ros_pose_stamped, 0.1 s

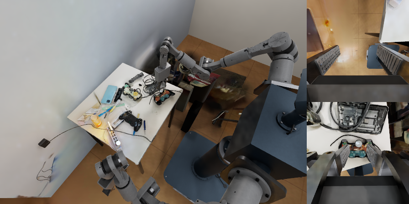R 510 -170 96, -1 0 -100, -32 -95 0, 40. L 380 440 132, 0 1 -100, 0 -100 -1, 81. Camera 204 408 989, 28 -43 -86, -84 -55 0
right_pose: {position: {x: 0.5103, y: -0.1699, z: 0.0955}, orientation: {x: -0.987, y: 0.160, z: 0.003, w: 0.001}}
right_gripper: {position: 0.0402}
left_pose: {position: {x: 0.3805, y: 0.4395, z: 0.1319}, orientation: {x: -1.000, y: 0.001, z: -0.001, w: 0.003}}
left_gripper: {position: 0.0806}

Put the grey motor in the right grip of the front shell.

right_pose: {position: {x: 0.5118, y: -0.1730, z: 0.0764}, orientation: {x: -0.987, y: 0.162, z: 0.005, w: 0.000}}
right_gripper: {position: 0.0425}
left_pose: {position: {x: 0.3824, y: 0.4384, z: 0.1329}, orientation: {x: -1.000, y: 0.001, z: -0.002, w: 0.003}}
